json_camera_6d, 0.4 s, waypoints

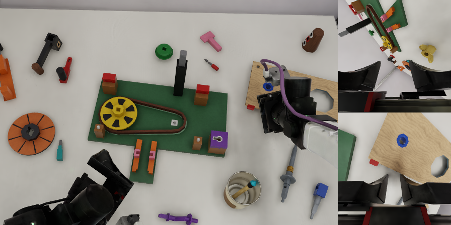R 280 15 944, -4 -21 98, 97 -23 -2, 38. L -160 129 773, 26 -31 91, -50 76 40, 91. Camera 863, 4 -44 -90
{"right": {"position": [0.280, 0.015, 0.944], "rotation": [-0.232, -0.948, -0.217, 0.972, -0.234, -0.015], "gripper": 0.038}, "left": {"position": [-0.160, 0.129, 0.773], "rotation": [0.822, 0.567, -0.048, -0.504, 0.764, 0.403], "gripper": 0.091}}

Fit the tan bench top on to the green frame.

{"right": {"position": [0.286, 0.000, 0.931], "rotation": [-0.549, -0.805, -0.228, 0.819, -0.464, -0.337], "gripper": 0.039}, "left": {"position": [-0.160, 0.129, 0.773], "rotation": [0.822, 0.567, -0.047, -0.504, 0.764, 0.403], "gripper": 0.091}}
